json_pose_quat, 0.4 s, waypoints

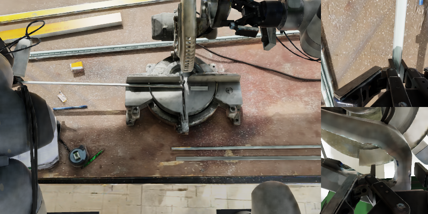R 590 -196 422, 2 100 2, -100 2 1, 64. L 540 519 114, -1 0 -100, -100 2 1, 13. Camera 29 -13 1097, 38 0 -93, -2 -100 0
{"right": {"position": [0.590, -0.196, 0.422], "rotation": [0.508, -0.488, 0.500, 0.504], "gripper": 0.064}, "left": {"position": [0.540, 0.519, 0.114], "rotation": [0.000, 0.699, -0.715, -0.003], "gripper": 0.013}}

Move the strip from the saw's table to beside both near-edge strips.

{"right": {"position": [0.588, -0.195, 0.419], "rotation": [0.498, -0.495, 0.506, 0.501]}, "left": {"position": [0.524, 0.513, 0.143], "rotation": [-0.005, 0.703, -0.711, -0.005], "gripper": 0.000}}
